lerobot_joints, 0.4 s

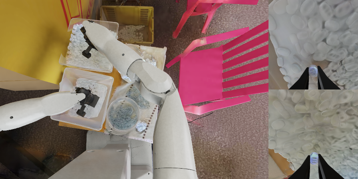R joints -65 -4 85 47 23 11 76, 690 78 78, -1 0 -100, 58 82 -1, 13. L joints 52 51 -94 -113 -56 -43 63, 377 126 27, -1 0 -100, 45 89 -1, 13. Camera 277 -122 959, 17 -1 -99, -3 -100 0
{"right_j1.pos": -65.5, "right_j2.pos": -4.5, "right_j3.pos": 84.5, "right_j4.pos": 46.8, "right_j5.pos": 23.5, "right_j6.pos": 11.4, "right_j7.pos": 75.8, "right_grip.pos": 14, "left_j1.pos": 52.0, "left_j2.pos": 50.7, "left_j3.pos": -93.6, "left_j4.pos": -112.9, "left_j5.pos": -55.9, "left_j6.pos": -43.4, "left_j7.pos": 62.6, "left_grip.pos": 15}

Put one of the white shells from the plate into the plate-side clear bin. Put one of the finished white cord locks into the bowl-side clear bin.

{"right_j1.pos": -65.5, "right_j2.pos": -4.5, "right_j3.pos": 84.5, "right_j4.pos": 46.9, "right_j5.pos": 23.6, "right_j6.pos": 11.8, "right_j7.pos": 75.8, "right_grip.pos": 27, "left_j1.pos": 52.1, "left_j2.pos": 50.7, "left_j3.pos": -93.6, "left_j4.pos": -112.9, "left_j5.pos": -55.9, "left_j6.pos": -43.3, "left_j7.pos": 62.6, "left_grip.pos": 32}
